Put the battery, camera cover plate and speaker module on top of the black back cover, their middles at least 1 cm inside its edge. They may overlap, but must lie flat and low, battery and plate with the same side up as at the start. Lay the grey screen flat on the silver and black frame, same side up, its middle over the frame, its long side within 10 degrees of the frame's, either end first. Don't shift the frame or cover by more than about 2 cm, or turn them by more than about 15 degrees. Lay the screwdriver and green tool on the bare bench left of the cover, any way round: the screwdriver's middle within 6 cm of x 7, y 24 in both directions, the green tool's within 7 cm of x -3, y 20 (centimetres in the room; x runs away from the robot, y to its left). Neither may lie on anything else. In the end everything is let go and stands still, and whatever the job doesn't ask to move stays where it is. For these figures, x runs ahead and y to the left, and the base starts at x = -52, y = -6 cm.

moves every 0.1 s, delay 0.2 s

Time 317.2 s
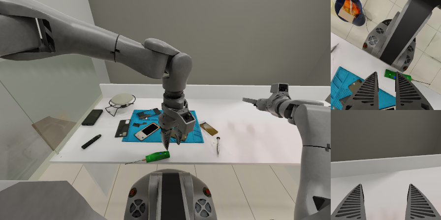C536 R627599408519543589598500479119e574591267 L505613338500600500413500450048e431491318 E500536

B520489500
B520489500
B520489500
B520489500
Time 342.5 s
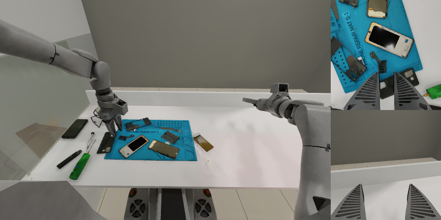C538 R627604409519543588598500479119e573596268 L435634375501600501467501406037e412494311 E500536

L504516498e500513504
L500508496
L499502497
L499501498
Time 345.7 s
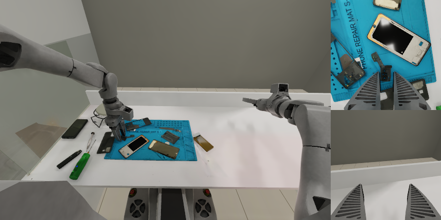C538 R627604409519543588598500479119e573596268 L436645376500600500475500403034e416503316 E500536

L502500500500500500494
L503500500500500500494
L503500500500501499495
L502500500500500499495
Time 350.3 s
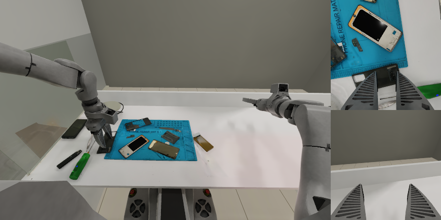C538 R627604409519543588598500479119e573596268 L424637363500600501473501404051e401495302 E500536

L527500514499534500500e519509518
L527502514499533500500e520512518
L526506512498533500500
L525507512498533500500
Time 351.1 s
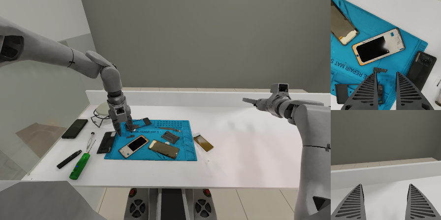C538 R627604409519543588598500479119e573596268 L444638378500600501407501462051e420501317 E500536

L505505496499504500500
L502501498
hold
hold
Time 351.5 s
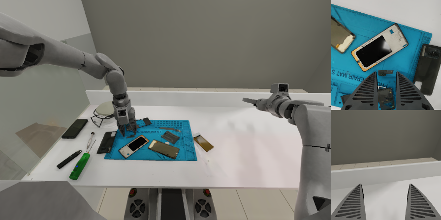C538 R627604409519543588598500479119e573596268 L447641379500600501403501476051e425505320 E500536

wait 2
L500502499
L501503499
L501505499
L501506499
L500507500
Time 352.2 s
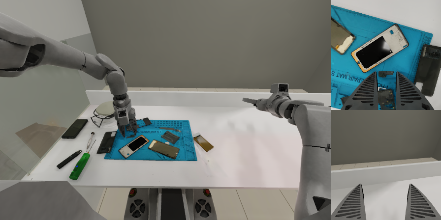C538 R627604409519543588598500479119e573596268 L448642379501600500403501477051e426505320 E500536

L500506501
L499505501
L499504502
L499503502
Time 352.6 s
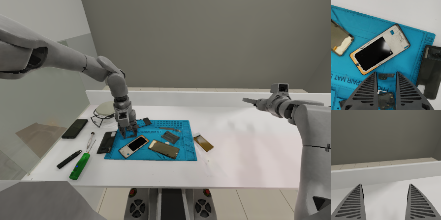C538 R627604409519543588598500479119e573596268 L448644378501600500403501477051e426507320 E500536

L500502501
hold
hold
hold
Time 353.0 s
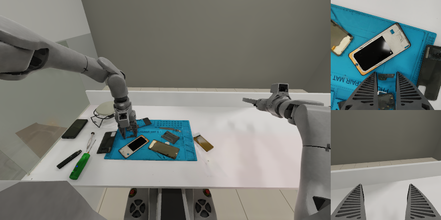C538 R627604409519543588598500479119e573596268 L448645378501600500403501477051e426507320 E500536

hold
L500501501
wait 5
L499501500499500500495
L499501500499500500495
L500500500 B500500500
L500500500500500500500
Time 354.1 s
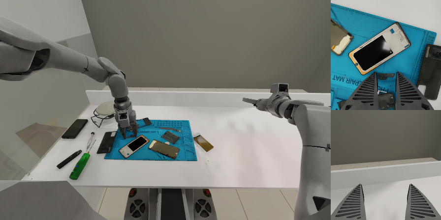C538 R627604409519543588598500479119e573596268 L448645378501600500403501477048e427507320 E500536

L502500497
L501499498
hold
hold
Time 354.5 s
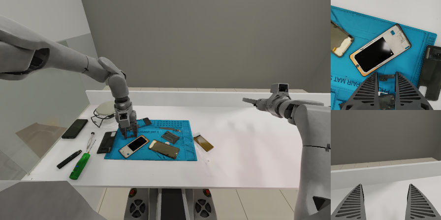C538 R627604409519543588598500479119e573596268 L449645378501600500402501478047e427507320 E500536

L499496501500499500507
L499493501500498501507
L498490502
L498489503
L498493502
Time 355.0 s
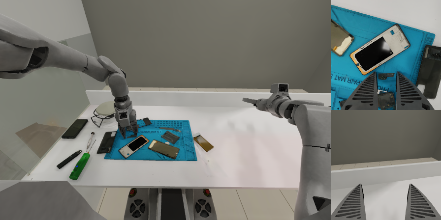C538 R627604409519543588598500479119e573596268 L448644378500600500403500477052e426506320 E500536

L500497499
L501499498
L502499498
L501499498
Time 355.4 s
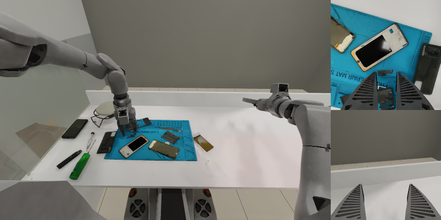C538 R627604409519543588598500479119e573596268 L447642379499600501403499476052e426505320 E500536

L501499498
hold
hold
hold
hold
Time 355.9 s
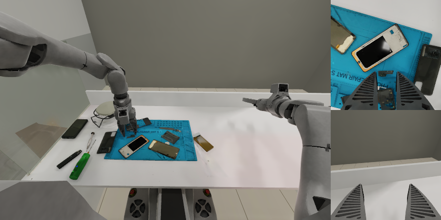C538 R627604409519543588598500479119e573596268 L448641379500600500403500476052e426505320 E500536

L500502500500499500500
L500503500500498500500
L500506500
L500508500501498500500
L500508500
L500507500
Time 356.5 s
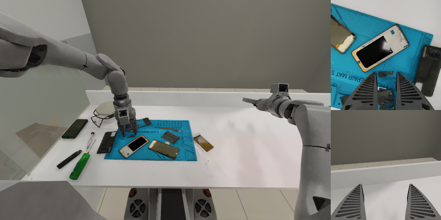C538 R627604409519543588598500479119e573596268 L448642379500600500403500474052e426506320 E500536

L499506501
L498506501
L498505502
L499504502
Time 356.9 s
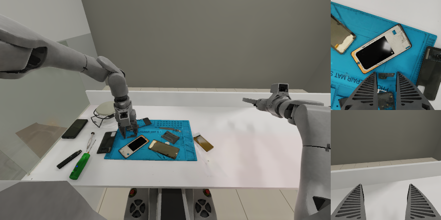C538 R627604409519543588598500479119e573596268 L448644378501600500404501473052e426506320 E500536

L499502502
L499502501
L499501502
L499501502
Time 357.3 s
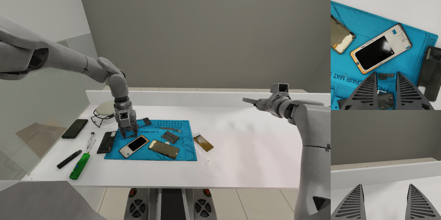C538 R627604409519543588598500479119e573596268 L448645378501600500404501473052e426507320 E500536

hold
L499502501
L500502500
hold
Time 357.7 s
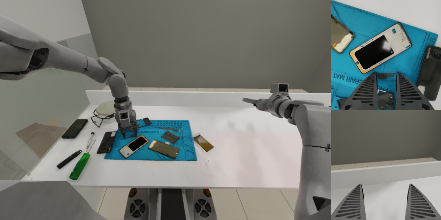C538 R627604409519543588598500479119e573596268 L448645379500600501404500474052e426507320 E500536

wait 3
L499501500500499500495
L499501500500499500495
L500501500500499500495
L500501500499500500495
L500501500500500500495
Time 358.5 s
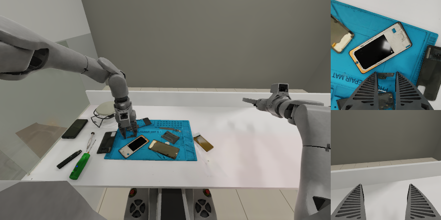C538 R627604409519543588598500479119e573596268 L448645379500600501404500473048e426507320 E500536

L501501498500500500495
L500501498500500500495
L500501498
L500501498
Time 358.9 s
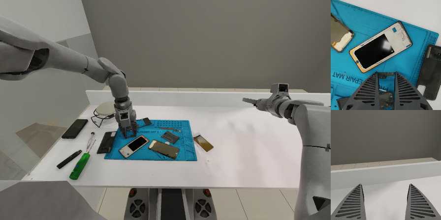C538 R627604409519543588598500479119e573596268 L448645379500600501404500473043e426507320 E500536

L500501498499500500508
L500499498
L500498498
L500494498
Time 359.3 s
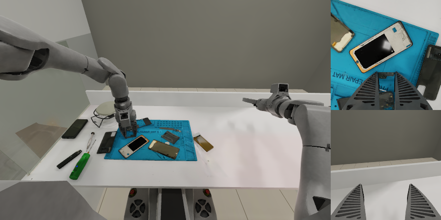C538 R627604409519543588598500479119e573596268 L448645379500600501404500473043e426507320 E500536

L501490498
L502491499
L501496499
L501498498
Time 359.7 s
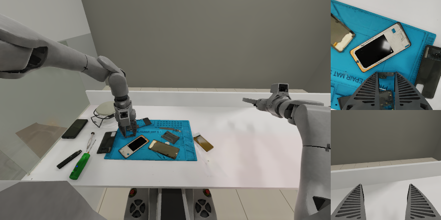C538 R627604409519543588598500479119e573596268 L448643379499600501404500473043e426506320 E500536

L501498498
L501499498
L502499498
hold
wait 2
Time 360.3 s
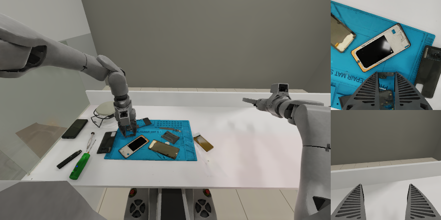C538 R627604409519543588598500479119e573596268 L448643379500600500404500473043e426505320 E500536

hold
L489493495500502500500
L478487489500504500500
L463489484500507500500
L456493480501509499500
L456497479500508500500
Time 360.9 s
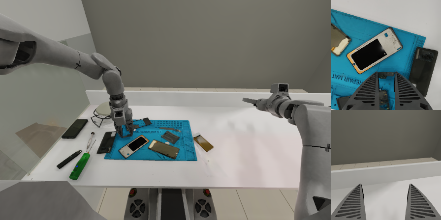C538 R627604409519543588598500479119e573596268 L442640375500600500403500477043e421503317 E500536

L461499480500507500500
L467502484500506500500e473501484
L471504485500505499500e476503485
L480509488500504499500
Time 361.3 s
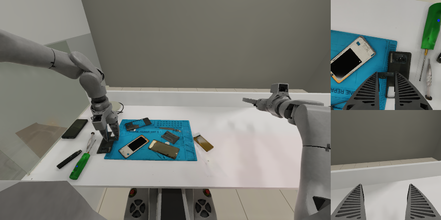C538 R627604409519543588598500479119e573596268 L426639368500600500401500488043e410500311 E500536

L485512491
L493509497
L497507498
L498505500
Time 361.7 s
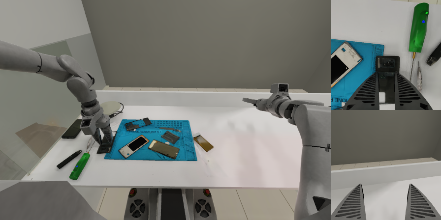C538 R627604409519543588598500479119e573596268 L419642364501600500400501493043e404501308 E500536

L498504501
L498502502
L498501503
L498501503
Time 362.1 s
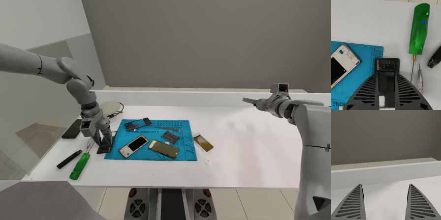C538 R627604409519543588598500479119e573596268 L419643363501600499400501493043e404502308 E500536

L498501503
L499501502
hold
hold
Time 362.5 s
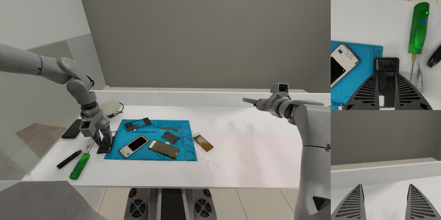C538 R627604409519543588598500479119e573596268 L418644363500600500400500493043e404502308 E500536

hold
L500500500500501500514
L500500500500501500510
L505490500500498500531
L509479499500496500526
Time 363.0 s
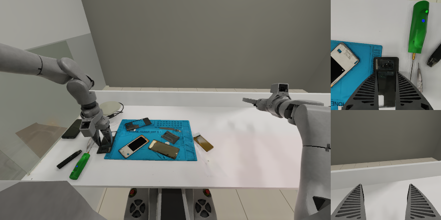C538 R627604409519543588598500479119e573596268 L418644364500600500400500493050e404502308 E500536

L529477500500488499515
L546482500500480500500
L559490500501475500500
L564495500501473500500
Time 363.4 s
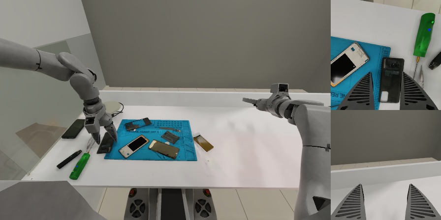C538 R627604409519543588598500479119e573596268 L426637363500600500402500481077e404499307 E500536

L566498499500472500500
L566500498500472500500e523504516
L562502495500473501500e526506517
L557504493499474501500
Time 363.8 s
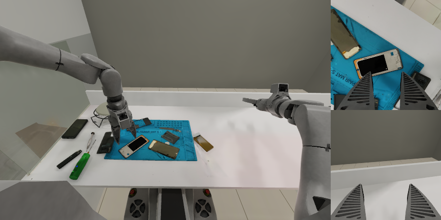C538 R627604409519543588598500479119e573596268 L452635364501600501416501445077e410496310 E500536

L551505494499477501500
L547506495499480501500
L540509495499483500500
L534512496499485500500
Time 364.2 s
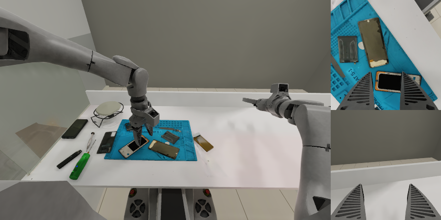C538 R627604409519543588598500479119e573596268 L474635363500600501441501419077e421499317 E500536

L524517496499490500500
L516520496499493500500
L508513496499496500500
L503505498
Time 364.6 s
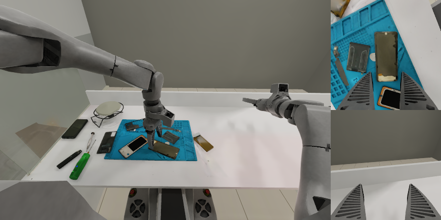C538 R627604409519543588598500479119e573596268 L486640363500600501456501410077e431503321 E500536

hold
hold
L502500498
L502500498
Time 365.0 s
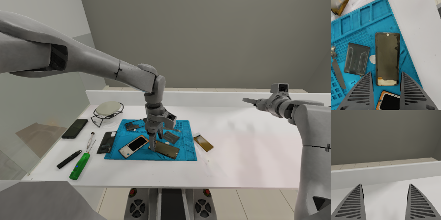C538 R627604409519543588598500479119e573596268 L487642362500600500458500409077e433506322 E500536

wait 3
L500505499
L499509499500501500500
L499509499
L499508500
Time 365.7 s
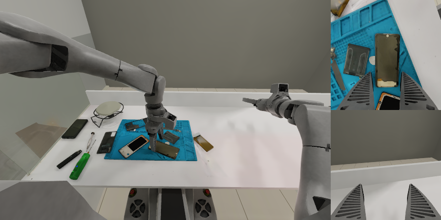C538 R627604409519543588598500479119e573596268 L488643362500600500458500409077e433506322 E500536

L499505502
L499503502
L499502502501501501495
L499501502501501501495
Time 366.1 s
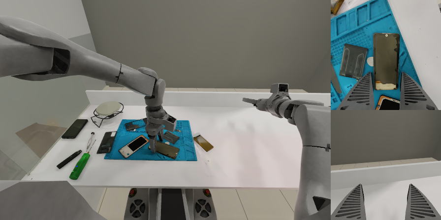C538 R627604409519543588598500479119e573596268 L488645361501600499458500409077e433508322 E500536

L498501502501500500492
L498501502501500500492
L498501501500500500492
L499500501500500501494
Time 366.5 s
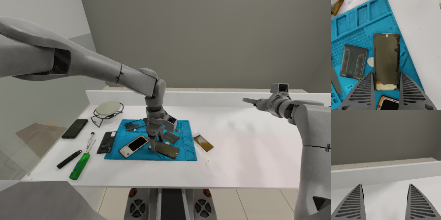C538 R627604409519543588598500479119e573596268 L488645361501600500458500409068e433508322 E500536

L499500501500500501495
L500500500500500500495
L499500500500500500506
hold
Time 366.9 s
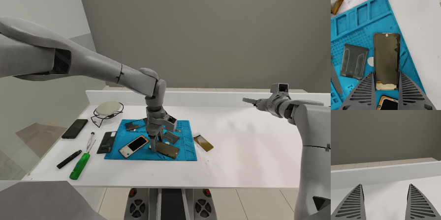C538 R627604409519543588598500479119e573596268 L488645361500600500458500409065e434508322 E500536

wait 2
L498493501500505500500
L496485501500509500500
L493484503500518499500
L490488505500526499500
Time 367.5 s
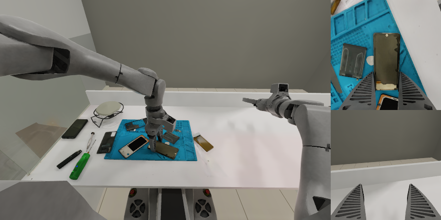C538 R627604409519543588598500479119e573596268 L487644361499600500454500411065e433507322 E500536

L489492505500530499500
L489493506500530499500
L487495504500530500500
L487496504500530500500
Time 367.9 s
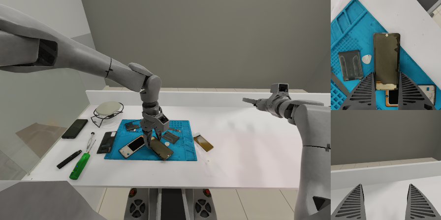C538 R627604409519543588598500479119e573596268 L482641363500600500426500433065e429503320 E500536

L488497504499530500500
L488497504499529499500
L488498504500530499500
L487499503500530500500
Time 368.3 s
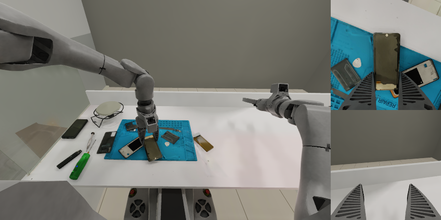C538 R627604409519543588598500479119e573596268 L476640365500600500405500470065e428502320 E500536

L487499502499530500500
L488499502499530500500
L488500501499529500500
L488500500498529500500
